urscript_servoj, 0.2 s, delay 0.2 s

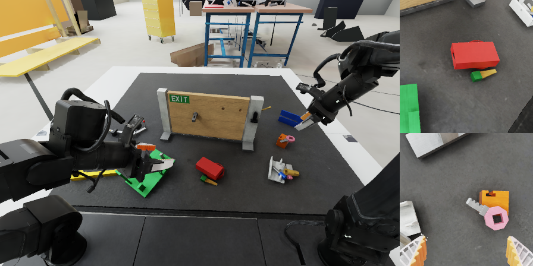R joints -13 93 70 -56 -23 -69, 335 -318 152, 30 32 -90, 80 -60 6, 55. L joints -29 33 15 -14 21 -2, 184 108 154, 49 -71 -50, -72 -65 22, 90. Camera -123 -2 487, 76 2 -65, 2 -100 0
servoj([-0.2199, 1.6203, 1.2254, -0.9798, -0.3978, -1.2097]) # right
rq_move(100) # right
servoj([-0.5030, 0.5823, 0.2696, -0.2494, 0.3712, -0.0270]) # left
rq_move(0) # left

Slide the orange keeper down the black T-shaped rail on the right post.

servoj([-0.3608, 1.9271, 1.3464, -0.9546, -0.5316, -1.6153]) # right
rq_move(101) # right
